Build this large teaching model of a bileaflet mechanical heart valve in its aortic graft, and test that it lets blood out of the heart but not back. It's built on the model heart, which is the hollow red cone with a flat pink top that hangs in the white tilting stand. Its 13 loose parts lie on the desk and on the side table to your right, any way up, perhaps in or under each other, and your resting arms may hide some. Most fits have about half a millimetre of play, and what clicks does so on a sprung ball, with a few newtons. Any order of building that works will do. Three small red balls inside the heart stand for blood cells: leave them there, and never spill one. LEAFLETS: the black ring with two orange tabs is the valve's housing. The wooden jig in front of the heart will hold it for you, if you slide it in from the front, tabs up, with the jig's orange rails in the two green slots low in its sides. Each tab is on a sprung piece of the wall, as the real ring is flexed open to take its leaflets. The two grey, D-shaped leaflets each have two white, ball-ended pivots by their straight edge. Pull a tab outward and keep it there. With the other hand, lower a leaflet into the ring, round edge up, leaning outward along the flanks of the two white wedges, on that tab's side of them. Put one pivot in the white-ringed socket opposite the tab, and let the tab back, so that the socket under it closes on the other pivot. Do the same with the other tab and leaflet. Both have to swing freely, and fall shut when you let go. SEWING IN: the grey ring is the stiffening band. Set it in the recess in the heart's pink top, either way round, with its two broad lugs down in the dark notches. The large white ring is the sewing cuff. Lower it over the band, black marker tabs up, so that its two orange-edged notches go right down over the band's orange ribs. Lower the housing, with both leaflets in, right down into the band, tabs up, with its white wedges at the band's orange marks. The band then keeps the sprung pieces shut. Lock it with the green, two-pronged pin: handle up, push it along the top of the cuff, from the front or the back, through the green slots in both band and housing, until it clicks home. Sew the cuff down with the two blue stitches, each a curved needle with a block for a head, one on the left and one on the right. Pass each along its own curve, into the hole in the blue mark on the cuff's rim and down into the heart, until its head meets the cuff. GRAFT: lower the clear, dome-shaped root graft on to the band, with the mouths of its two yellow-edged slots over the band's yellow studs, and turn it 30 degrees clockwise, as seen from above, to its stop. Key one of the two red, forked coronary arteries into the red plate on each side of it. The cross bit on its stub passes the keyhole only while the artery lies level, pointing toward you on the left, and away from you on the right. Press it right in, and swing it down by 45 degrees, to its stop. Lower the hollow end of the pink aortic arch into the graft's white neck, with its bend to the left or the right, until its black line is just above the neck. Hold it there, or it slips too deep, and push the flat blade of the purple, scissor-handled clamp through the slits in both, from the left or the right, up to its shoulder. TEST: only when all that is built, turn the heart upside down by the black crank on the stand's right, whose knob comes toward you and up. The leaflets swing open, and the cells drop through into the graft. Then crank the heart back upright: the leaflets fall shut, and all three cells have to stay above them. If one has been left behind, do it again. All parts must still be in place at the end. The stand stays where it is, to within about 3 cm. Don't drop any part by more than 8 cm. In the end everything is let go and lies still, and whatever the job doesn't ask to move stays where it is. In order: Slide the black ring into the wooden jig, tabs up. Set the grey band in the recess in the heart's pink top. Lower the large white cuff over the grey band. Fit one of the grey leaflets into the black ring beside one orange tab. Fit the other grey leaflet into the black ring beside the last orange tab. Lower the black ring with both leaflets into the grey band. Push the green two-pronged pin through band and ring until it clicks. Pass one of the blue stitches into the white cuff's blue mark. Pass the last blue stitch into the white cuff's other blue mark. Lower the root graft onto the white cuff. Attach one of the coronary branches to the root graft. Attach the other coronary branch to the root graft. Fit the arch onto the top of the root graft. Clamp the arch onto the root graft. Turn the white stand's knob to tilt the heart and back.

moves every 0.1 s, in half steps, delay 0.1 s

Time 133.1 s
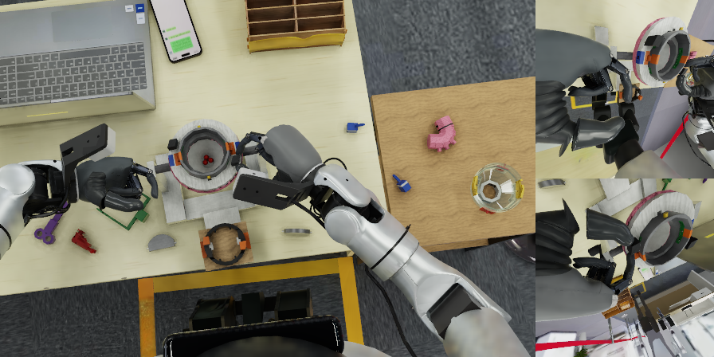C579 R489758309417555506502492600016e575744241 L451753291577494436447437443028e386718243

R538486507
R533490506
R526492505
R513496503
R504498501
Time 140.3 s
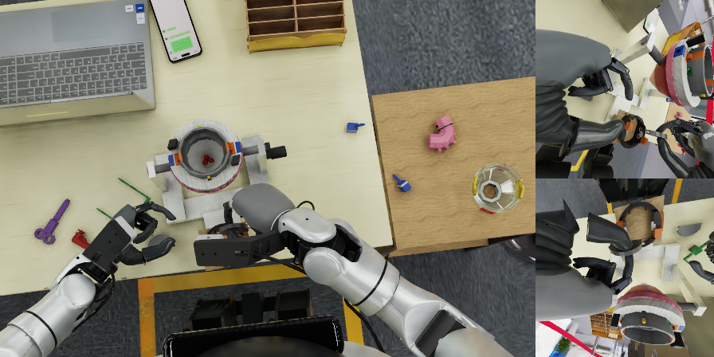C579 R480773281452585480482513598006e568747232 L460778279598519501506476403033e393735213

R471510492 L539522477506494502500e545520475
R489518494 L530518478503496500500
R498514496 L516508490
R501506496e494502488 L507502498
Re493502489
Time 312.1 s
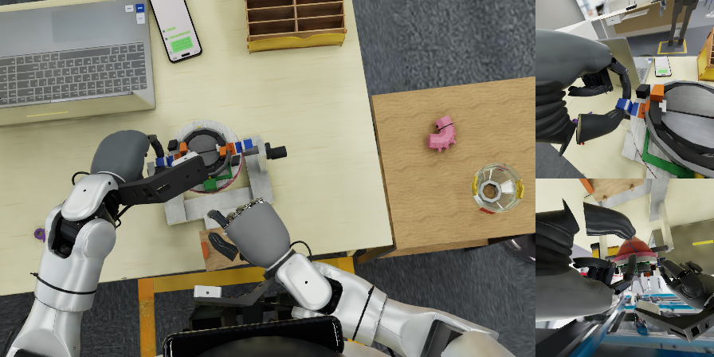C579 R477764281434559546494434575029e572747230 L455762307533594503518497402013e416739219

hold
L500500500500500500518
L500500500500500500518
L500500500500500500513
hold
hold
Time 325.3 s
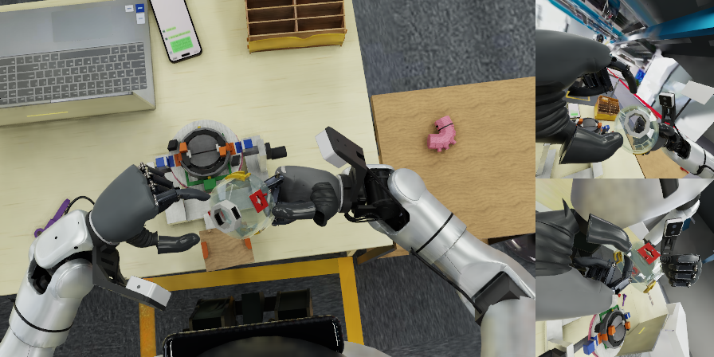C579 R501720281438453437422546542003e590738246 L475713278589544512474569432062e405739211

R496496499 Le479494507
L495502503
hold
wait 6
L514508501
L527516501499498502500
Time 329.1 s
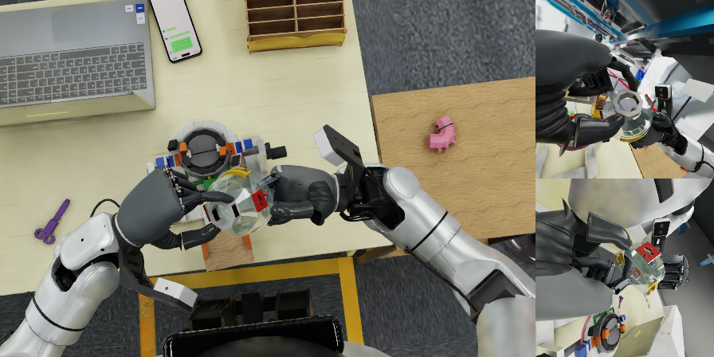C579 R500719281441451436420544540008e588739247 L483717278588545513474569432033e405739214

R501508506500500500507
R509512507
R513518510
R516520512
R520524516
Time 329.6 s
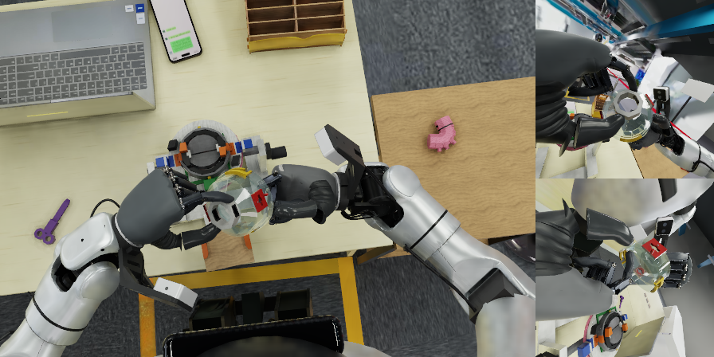C579 R502722282441451436419544540015e588739247 L483717278588545513474569432033e405739214

R524528519
R520526516
R517520514
R508510509
R503504505
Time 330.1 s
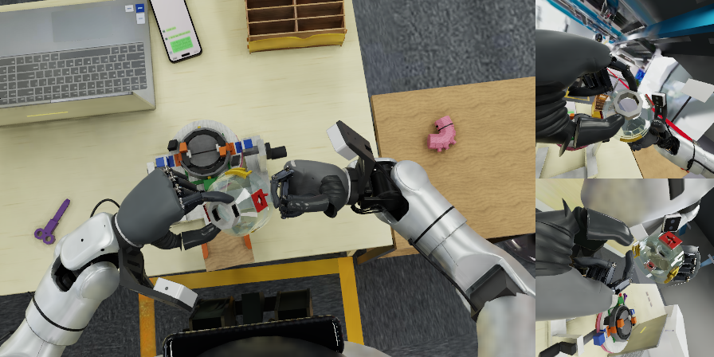C579 R506727285441451436420544540015e588738248 L483717278588545513474569432033e405739214

hold
hold
R496506505496504499500 L499504514493496502490
R494514508491504498500 L498508529486492505490
R487526510484506500500 L495516555477484510490
R480536512480510500500 L492524572466478514490
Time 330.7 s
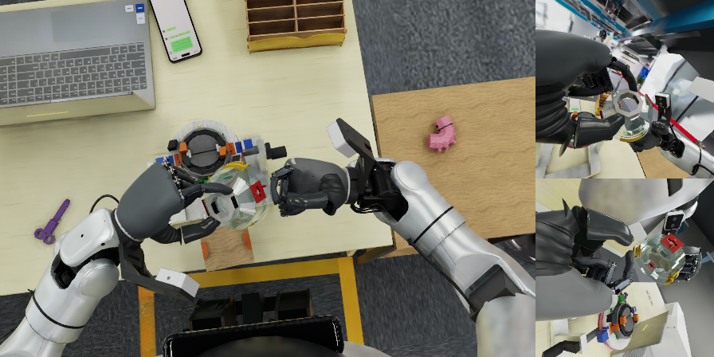C579 R505730287439448440421546540015e586739247 L482719284585550514477560424033e407739216

R473548512473512499500 L488530580461474518490
R469556511469512501500 L485536580458472521490
R469558507469512501500 L480538574457472525490
R472556503470512499500 L478538567459474526490
R477548500476508499500 L478532551465478526490
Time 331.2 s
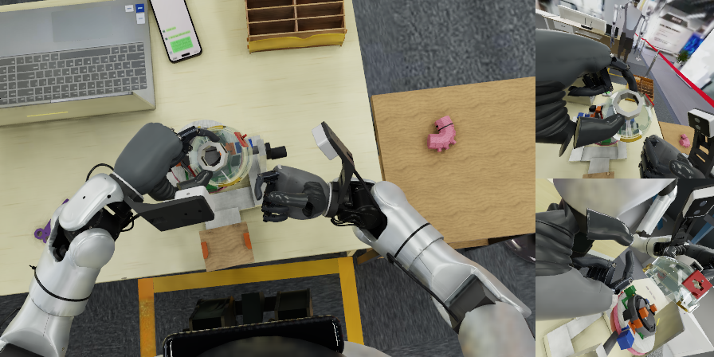C579 R499741290434437460425555537015e580742243 L477729302571570511490526404033e411738223

R480542497478506498500 L479530540469482524490
R484534498483506499500 L482524526477488520490
R487530495486506499500 L485520519483492515490
R490522497488504499500 L493518509491496508490
R491518495493502499500 L499520504e515504494
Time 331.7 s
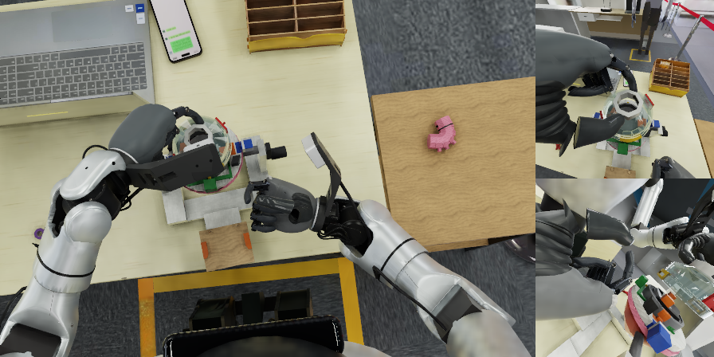C579 R495750290431432474428561532015e576744240 L472737310556583502500502400033e416736230

R495510496 L502514501e515504491
R498504496 L505508497
L502502497
hold
hold
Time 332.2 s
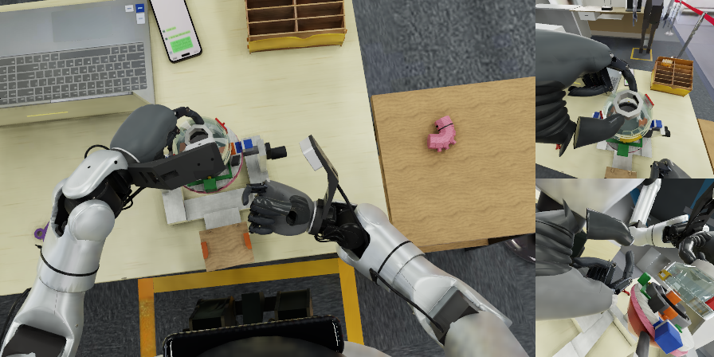C579 R494752290431432476428562531015e575745239 L472739310556583501501501400033e417736229

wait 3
L500504500
L500508500
L500510500
L500510500
L497510500
L497510500
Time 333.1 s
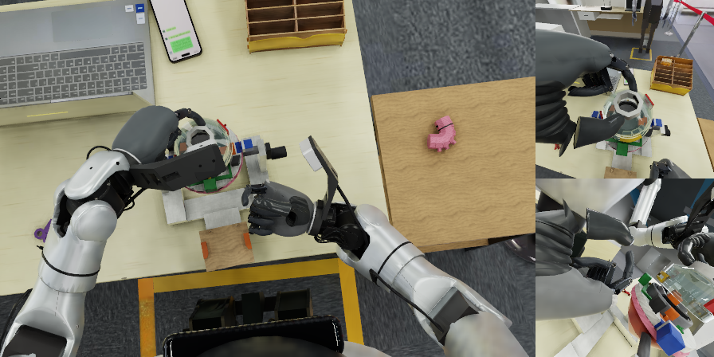C579 R494752290431432476428562531015e575745239 L472740310556583501500501400033e418737229

L497506500
L497504500
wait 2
L499506502
L500508500
L498506499
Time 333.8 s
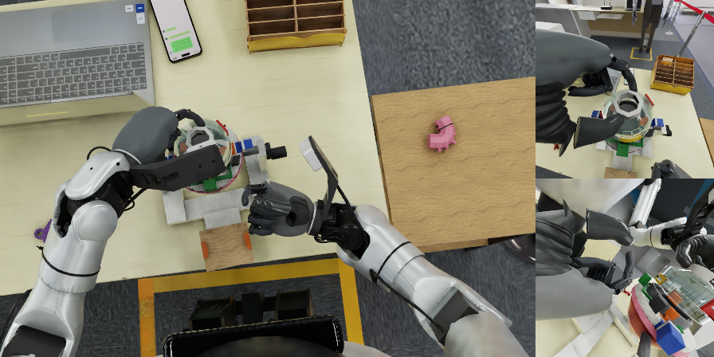C579 R494752290431432476428562531015e575745239 L472741310556583501500501400033e417737229

L497506500
L499508502
L500506500
hold
hold
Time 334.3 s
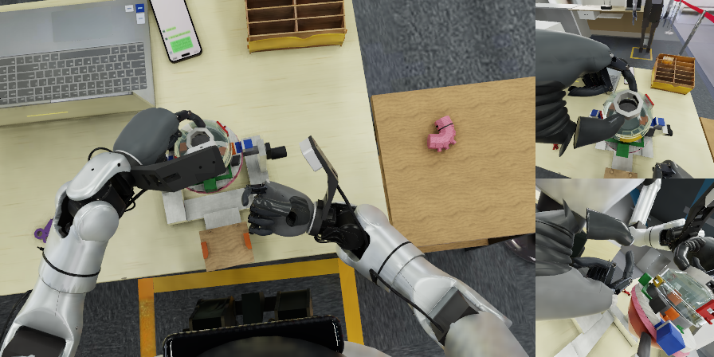C579 R494752290431432476428562531015e575745239 L472742310556583501500501400032e417737228

hold
L498502499
L498504499
L500504500
L500504500
L500504500
L500506500
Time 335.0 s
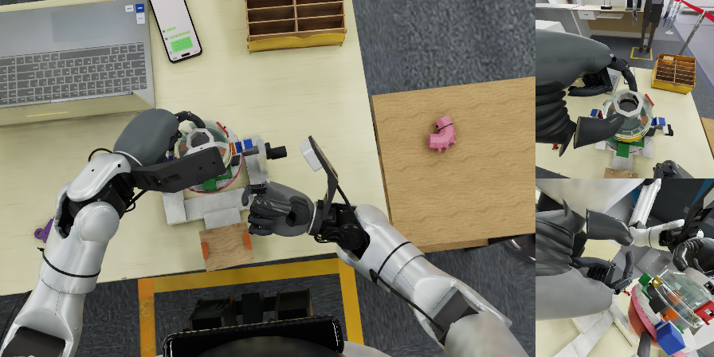C579 R494752290431432476428562531015e575745239 L472743310556583501500501400032e417737228

L500506500
L498508499
L498508499
L498510499
L500508500
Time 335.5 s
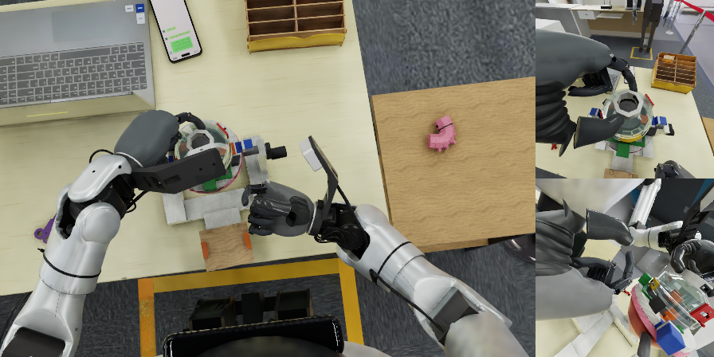C579 R494752290431432476428562531015e575745239 L472745310556583501500501400032e416737228

L500506500
L500504500
L500504500
L500506500
L498506499
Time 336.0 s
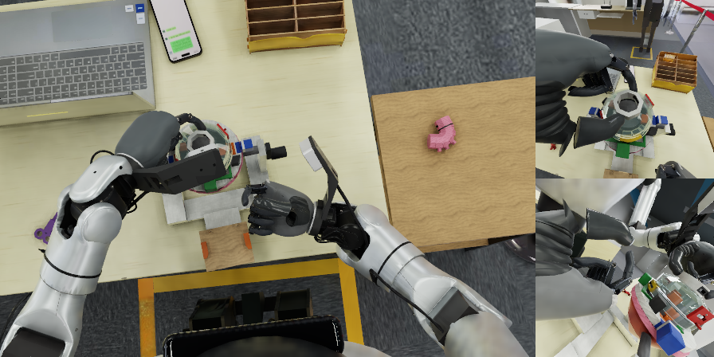C579 R494752290431432476428562531015e575745239 L472746310556583501500501400032e416737227

L498504499
L500504500
L500506500
L500504500
L500500500
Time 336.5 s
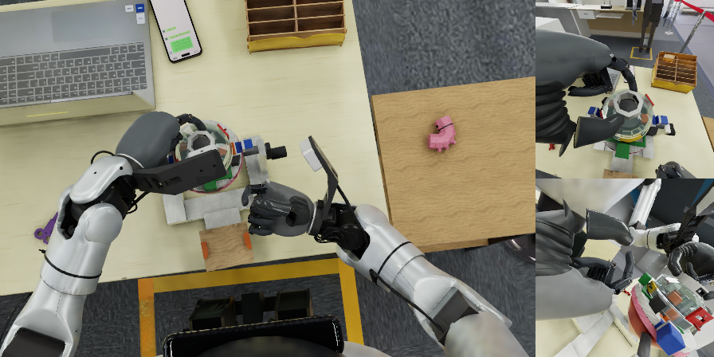C579 R494752290431432476428562531015e575745239 L472746310556583502500502400032e416737227

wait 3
L500500500500504500490
L500500500500510500490
L499500502500512500490
L499500502500514500490
L497500500500518500490
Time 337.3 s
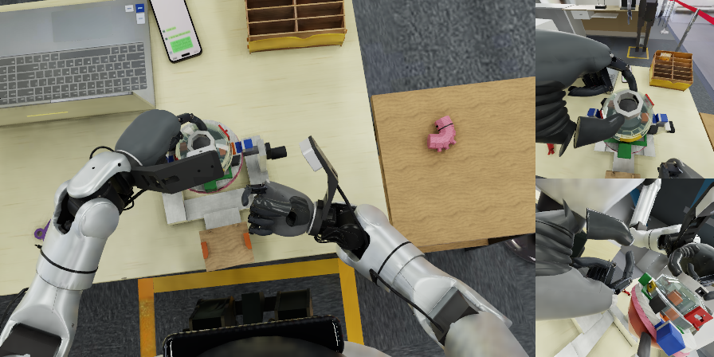C579 R494752290431432476428562531015e575745239 L472746310556583498494501400032e414736229

L497500500500520500490
L499500502500520500490
L499500502500520500490
L499500502500522500490
L497500500500522500490
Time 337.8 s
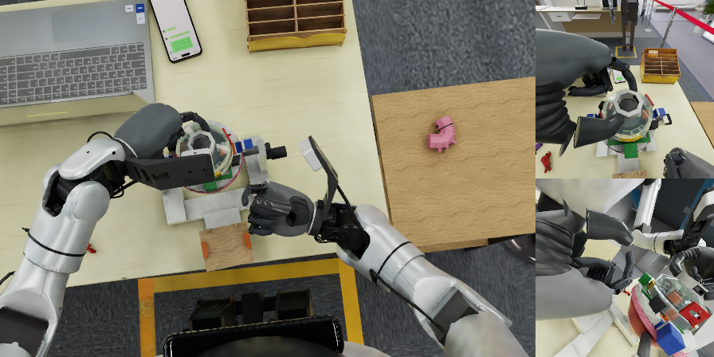C579 R494752290431432476428562531015e575745239 L472746310555583488477502403032e410733235

L498500503500520500490
L498500503500520500490
L499500502500518500490
L499500502500516500490
L499500502500514500490
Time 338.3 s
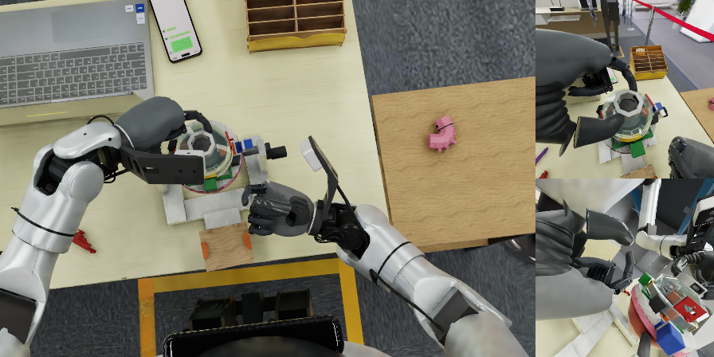C579 R494752290431432476428562531015e575745239 L471746310553582479461502408032e406728242

L499500502502514501490
L499500502502512501490
L499500502500508500490
L499500502500508500490
L499500502500508500490
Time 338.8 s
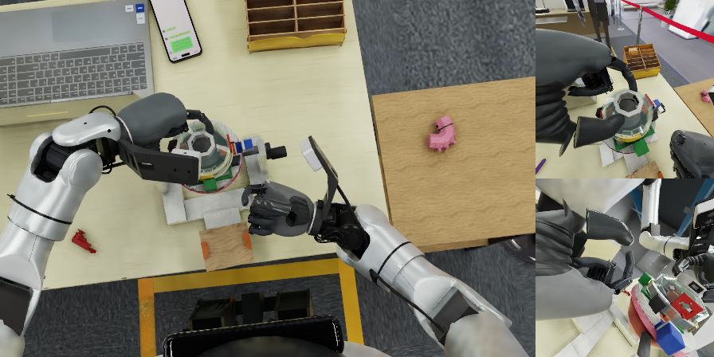C579 R494752290431432476428562531015e575745239 L471746310551582474452502412032e405725246

L499500502500508500490
L500500500500508500490
hold
hold
hold
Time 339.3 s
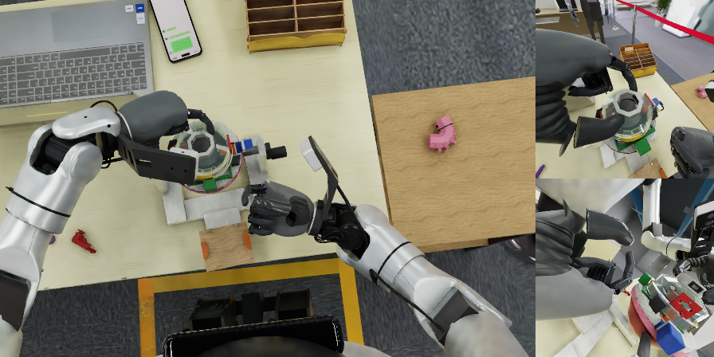C579 R494752290431432476428562531015e575745239 L471746310549582471447502415032e405724248

hold
L500500500502500501514
hold
hold
L498502499499500502492
L498504499499500502490
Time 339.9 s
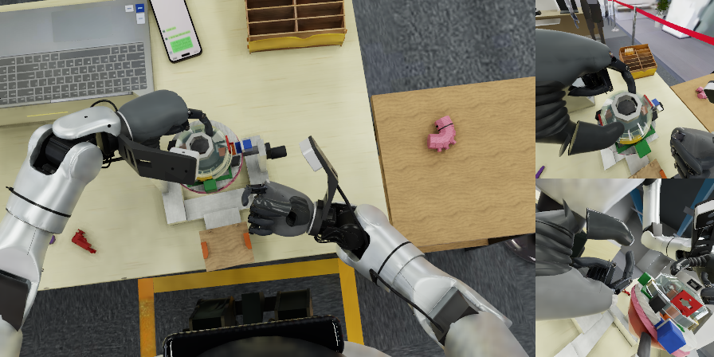C579 R494752290431432476428562531015e575745239 L471746311549582472447502415042e405724248

L498504499500500500495
hold
hold
hold
L502502507497500500512
L507502513497500500512
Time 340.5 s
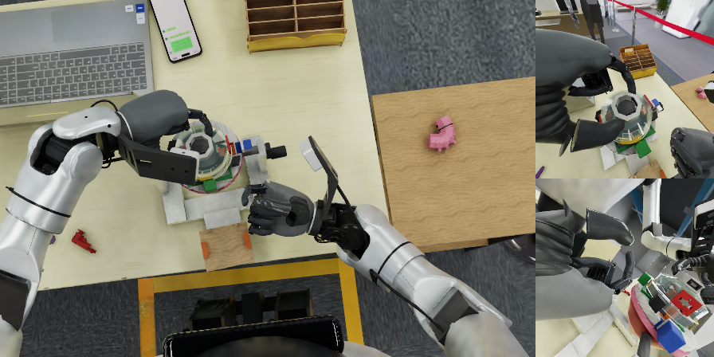C579 R494752290431432476428562531015e575745239 L471746311549582472447502415039e405723248

L504492511500500500505
L502480507
L498472506
L495466506
L494460508
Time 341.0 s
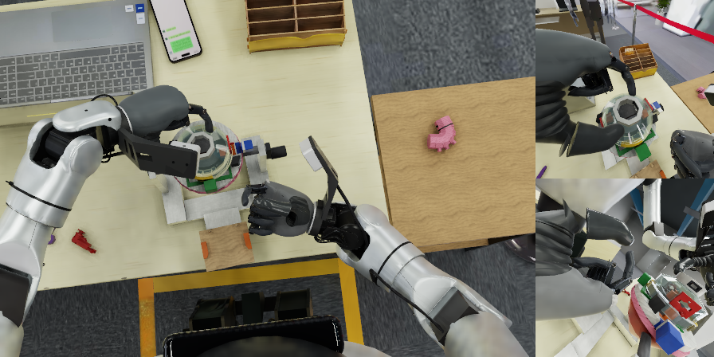C579 R494752290431432476428562531015e575745239 L471744312549582470447501415046e405722250

L492454507
L494460508
L495468506
L496480505
L499488504
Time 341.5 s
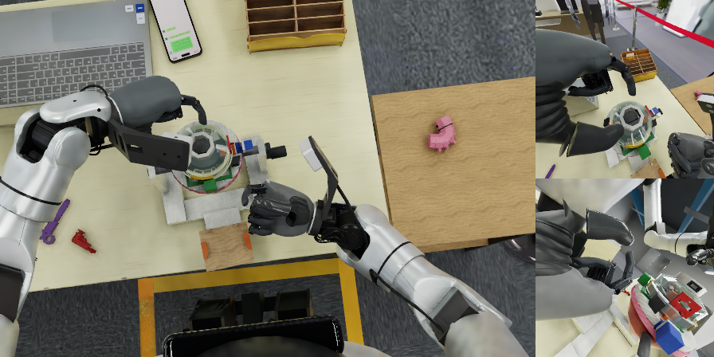C579 R494752290431432476428562531015e575745239 L470737313549582471447501415046e404721251

L500494503
L502494501
L502494501
L502494501
L502494501
L502496501
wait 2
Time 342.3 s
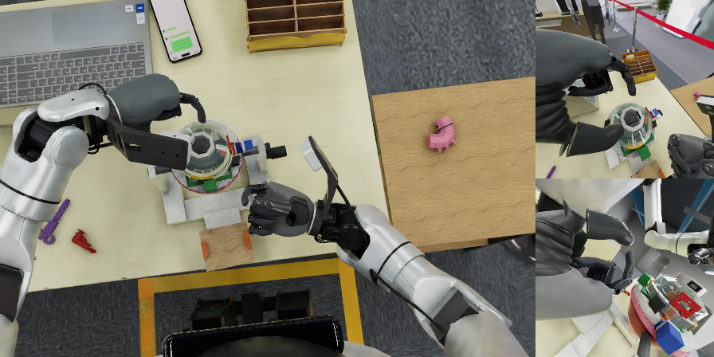C579 R494752290431432476428562531015e575745239 L469736313549582471447501415046e403720251

hold
Le477482510
Le455462518
L485500509
L485500509
L495504503
L502506497
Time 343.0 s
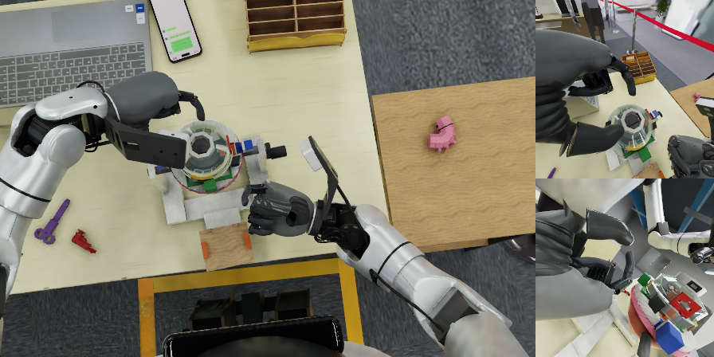C579 R494752290431432476428562531015e575745239 L469735314549582471447502415046e399716253

hold
hold
hold
hold
hold
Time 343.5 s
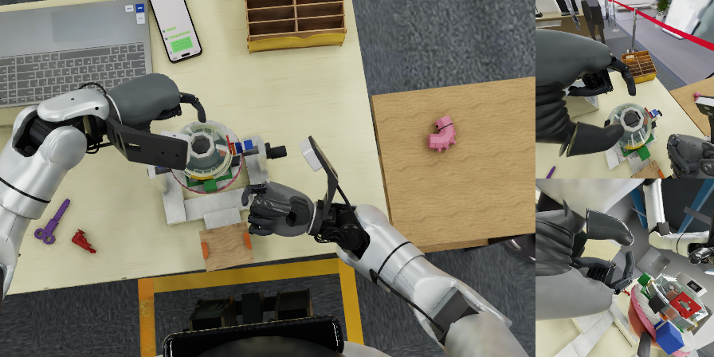C579 R494752290431432476428562531015e575745239 L470736313549582471447502415046e398716253

hold
L487504495498496496500
L472506491499490492500
L443522476497478488505
L423534462494470485505
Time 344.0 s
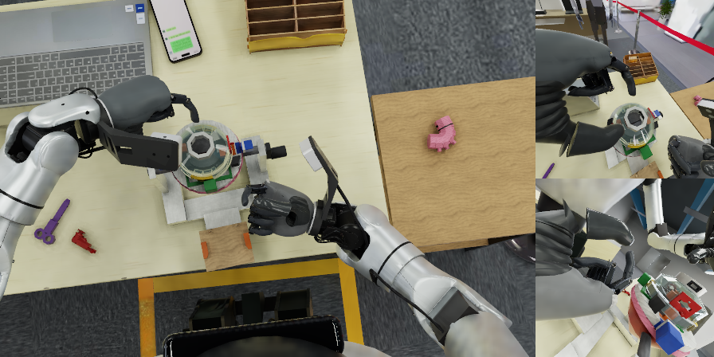C579 R494752290431432476428562531015e575745239 L466735313555580475453505412047e395718248

L412560444492460491508
L412574434492454494506
L428590423491450498509
L441600423489444504508
L457600428488444506510
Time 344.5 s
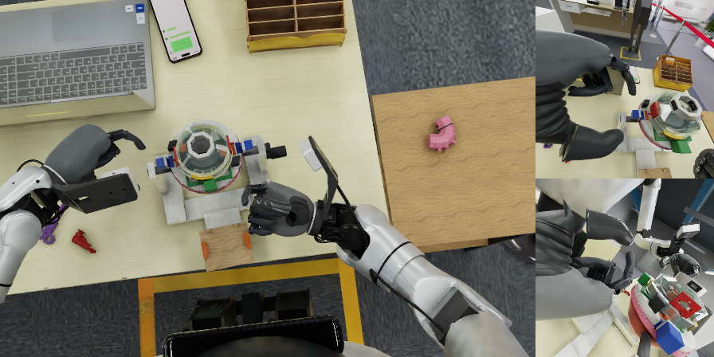C579 R494752290431432476428562531015e575745239 L444751300565576503498505400057e385729218

L465598434488442506508
L466594443486442505510
L466592446485444506507
L455592450484444508506
L448594449485444506500
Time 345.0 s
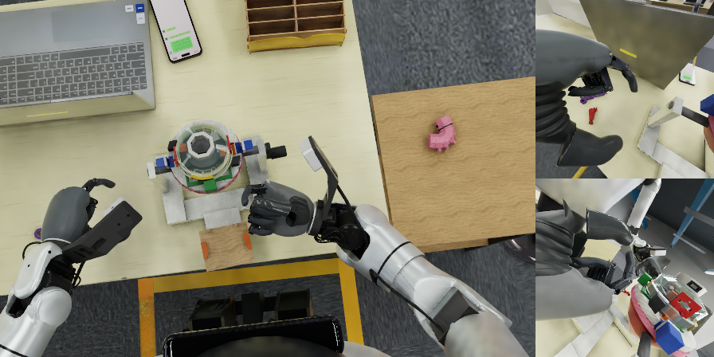C579 R494752290431432476428562531015e575745239 L433771290552582525545499411068e392735196

L440590450485450509500
L437586451484456508500e567510456
L436572458487464507500e561508464
L453566456488470503500
L456548465492478504500
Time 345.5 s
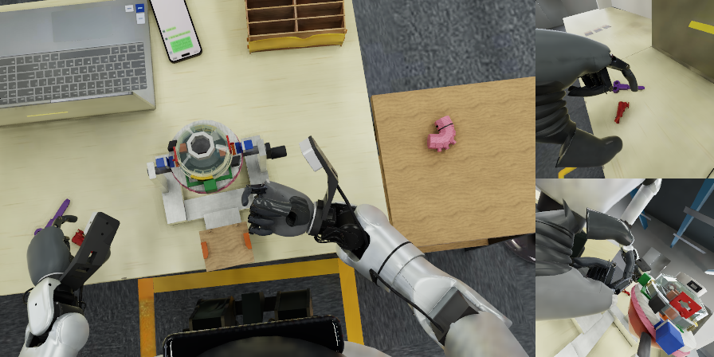C579 R494752290431432476428562531015e575745239 L415791279532589534577496436069e405737186

L461536472492484504500
L472524481495488503500e532504492
L478518486496492502500e536504493
L503514490
L505506494
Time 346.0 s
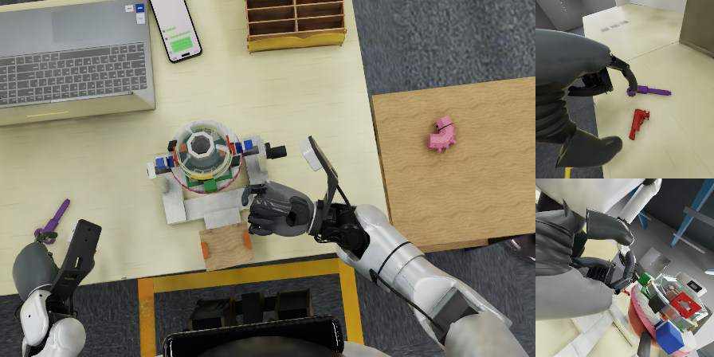C579 R494752290431432476428562531015e575745239 L406798275525591533584496446069e410738184

L502502497
L502502497
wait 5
L505512504500498500496
L508524509
L510528513500500503500
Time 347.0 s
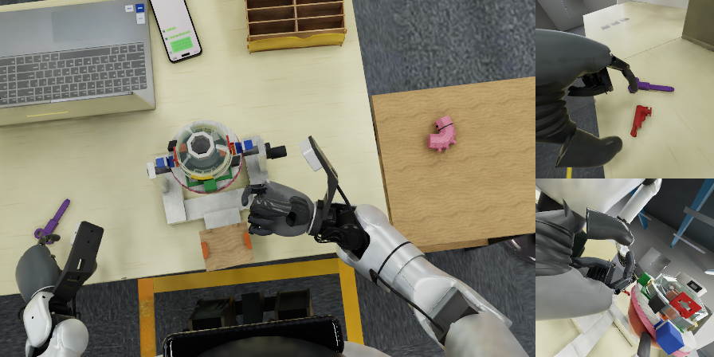C579 R494752290431432476428562531015e575745239 L407801274525591532585496447069e412738185

L512524514
L510520513e530508521
L507514511e530506516
L513514505498498499493
L509512507499498502493
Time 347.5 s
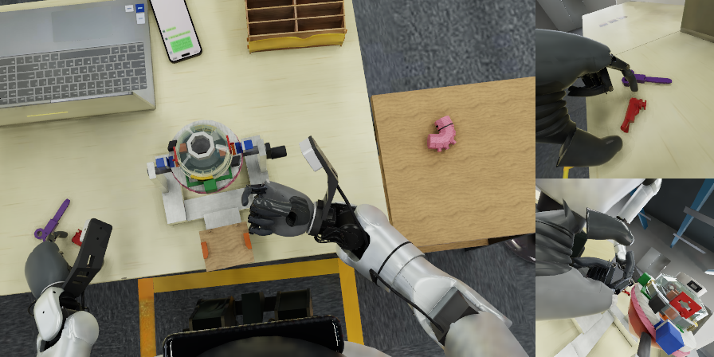C579 R494752290431432476428562531015e575745239 L409806276524592532585497447064e417740189

L502506507
L501500506
hold
hold
hold
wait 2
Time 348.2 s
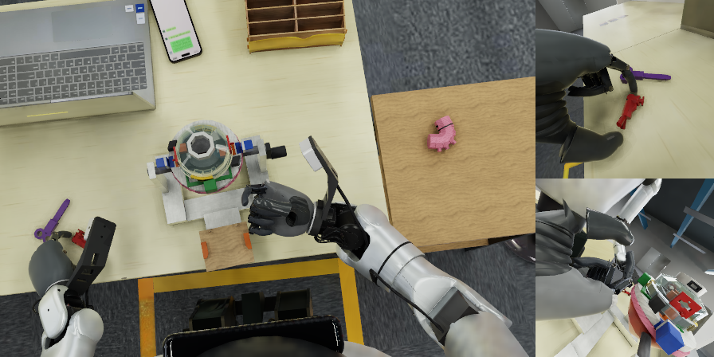C579 R494752290431432476428562531016e575745239 L409807277523592532585497447061e418740191

hold
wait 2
L500500500500500500460
L501500498500500500460
L501500498498500499460
L501502498498500499466
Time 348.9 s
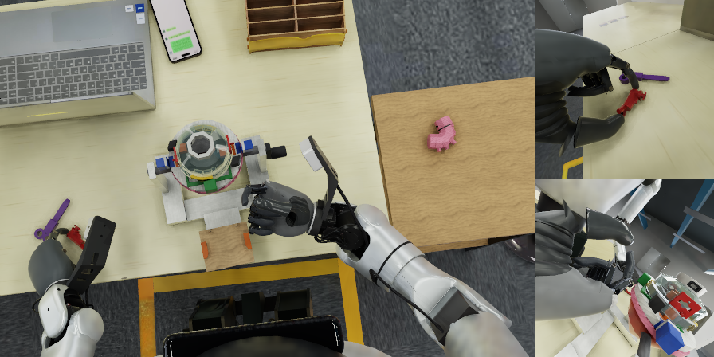C579 R494752290431432476428562531016e575745239 L409807277523592532585498447034e418740191

L500502497500500500472
L500502497500500500478
hold
hold
hold
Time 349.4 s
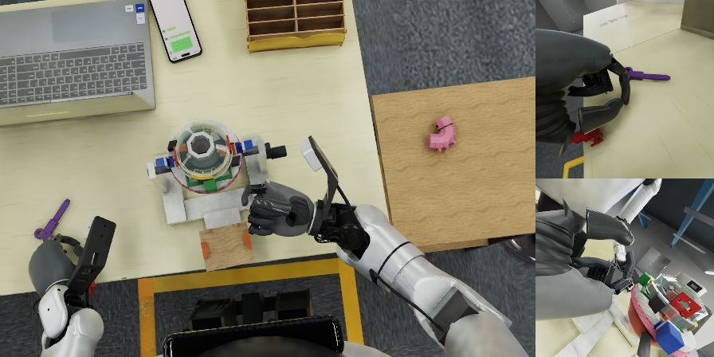C579 R494752290431432476428562531016e575745239 L409807277523592532585497447000e418740191

hold
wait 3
L500500500500500500521
L500500500500500500521
L500500500500500500513
hold
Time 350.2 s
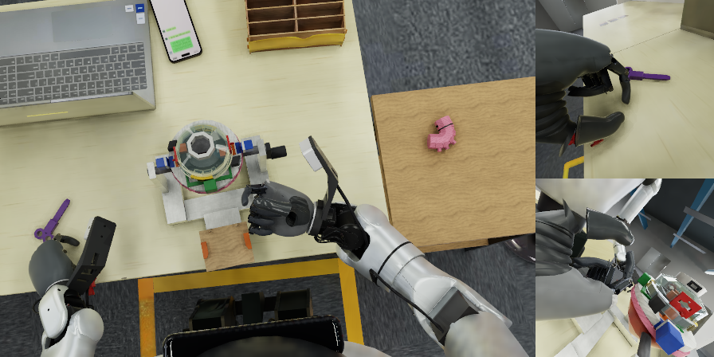C579 R494752290431432476428562531016e575745239 L409807277523592532585497447017e418740191

hold
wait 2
L500500500500500500524
L500500500500500500524
L500500500500500500511
hold
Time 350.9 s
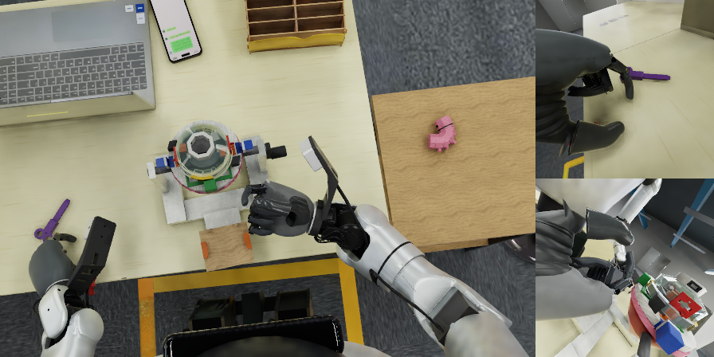C579 R494752290431432476428562531016e575745239 L409807277523592532585497447038e418740191

hold
hold
L500500500500500500524
L500500500500500500524
L500500500500500500511
hold
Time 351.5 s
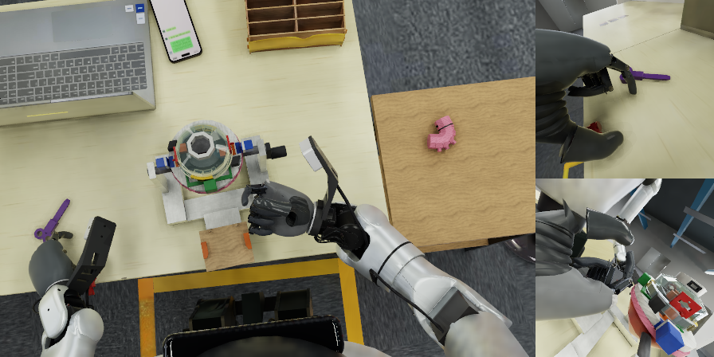C579 R494752290431432476428562531016e575745239 L409807277523592532585497447059e418740191

hold
hold
L498494499500500500513
L495488496500500500512
L489472491501500498507
L484460485
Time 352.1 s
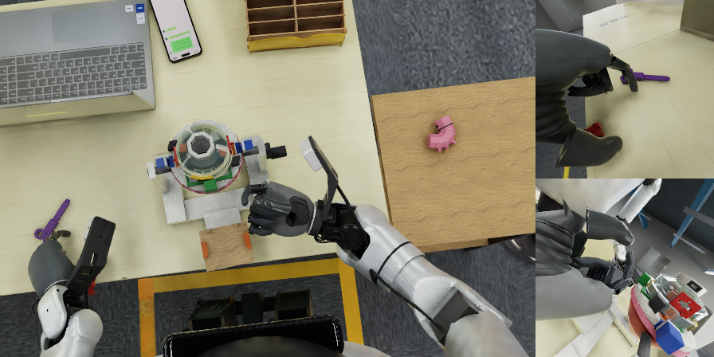C579 R494752290431432476428562531016e575745239 L409805276524592532585497447069e417740189

L482464484501500498500
L485474486
L491486493e510496487
L495496496e514500495
L506500499
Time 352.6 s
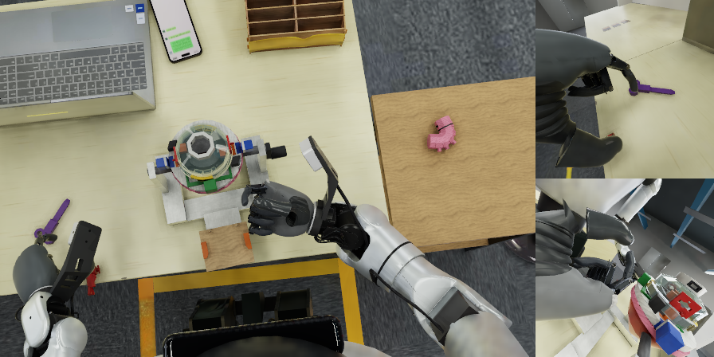C579 R494752290431432476428562531016e575745239 L406798274524591533585496447070e416738183

hold
hold
hold
R496504489502506494512
R493510479506512489512
R504518475509524479526
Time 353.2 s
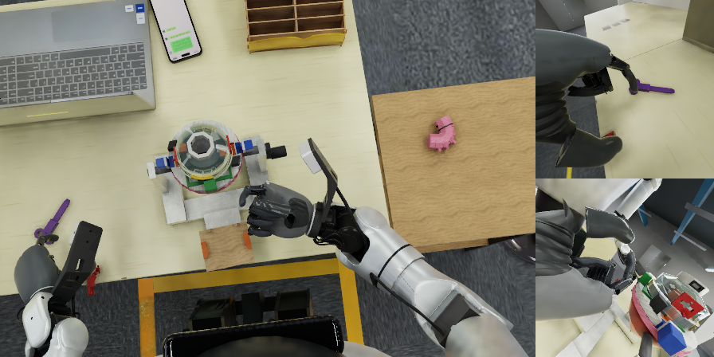C579 R493752288428434477431564534022e576745237 L406798274525591533585496447070e417738183

R517522478512534469522
R541528486511540463529
R559532496510544462521
R578536500506546459525
R590536502505544458518
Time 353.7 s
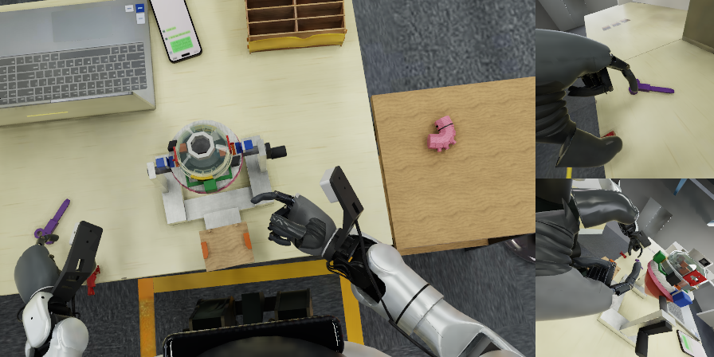C579 R504760287406466505476576560070e586744219 L406798274525591533585496447070e417738183

R602534499505542455522
R609530497503542454516
R617526490500540454511
R619520484500538454506
R621512478500534454500
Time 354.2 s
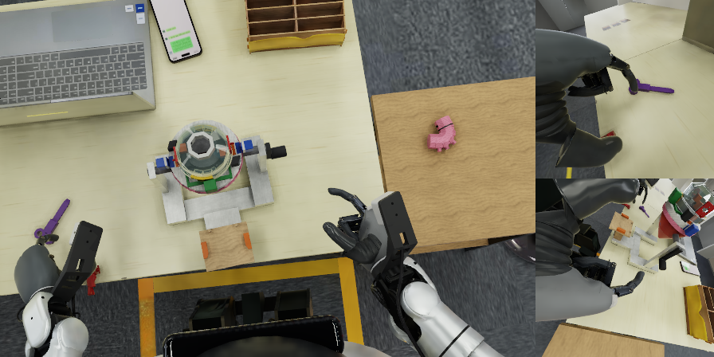C579 R530767287408502538528573562094e597738204 L406798274525591533585496447070e417738183

R619506474499532453500e516462424
R609500471499528456500e503464421
R600496469498528463500
R578492475499522472500
R563490478500516477500e493476454
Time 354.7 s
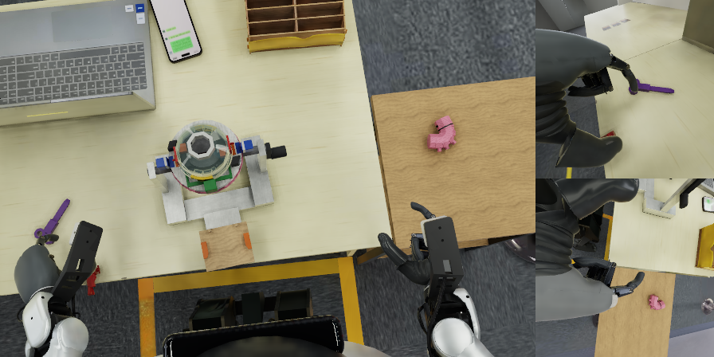C579 R558767281429535561568554549095e602729189 L406798274525591533585496447070e417738183

R544492483499510482500e479484456
R534494486499510489500
R517496495499504494500
R504498498e492500491
Re491502493
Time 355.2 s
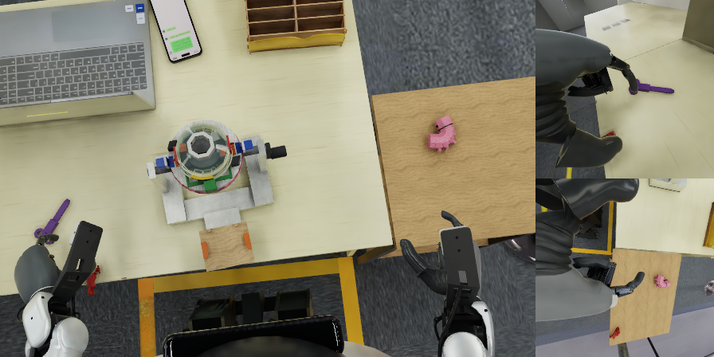C579 R567766278438543565578545544095e601726182 L406798274525591533585496447070e417738183

hold
hold
hold
L503496510499510504500
L506490522500518510500
L500480538500532520500
